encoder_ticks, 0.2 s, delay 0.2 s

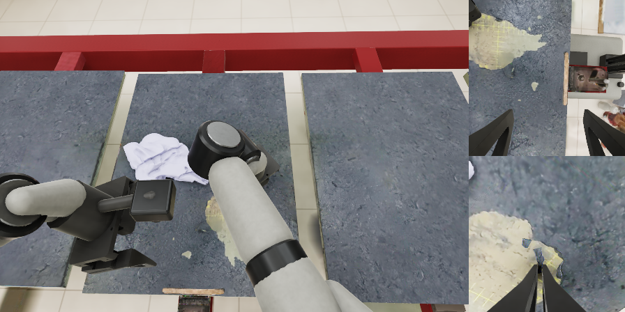R joints -19 -26 -17 -57 -70 77 -62, 514 0 10, 4 3 -100, 61 -79 0, 4. L joints -46 71 -57 -123 21 30 -56, 366 140 161, -8 -47 -88, -99 -3 11, 63. Camera 268 8 570, 50 3 -87, 1 -100 -3
1828,1757,1859,1401,1248,2924,1346,4,1527,2855,1396,652,2282,2384,1413,63

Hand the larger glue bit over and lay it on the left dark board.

1822,1766,1848,1397,1250,2934,1327,0,1527,2855,1396,652,2282,2384,1413,63
